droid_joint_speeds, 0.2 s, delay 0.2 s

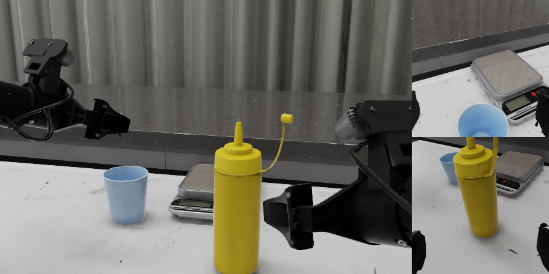R joints 50 47 2 15 -25 -4, 171 -131 144, 68 65 -33, 66 -74 -9, 100. L joints -3 72 -21 42 -32 -35, 333 199 181, 86 -39 -34, -41 -91 0, 100. Camera -270 -129 336, 93 24 -27, 25 -97 0

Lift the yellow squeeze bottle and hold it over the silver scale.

[0.52, 0.55, -0.14, 0.66, -0.54, -0.17, 0.00, -0.03, 0.43, -0.48, 0.63, -0.15, -0.49, 0.00]
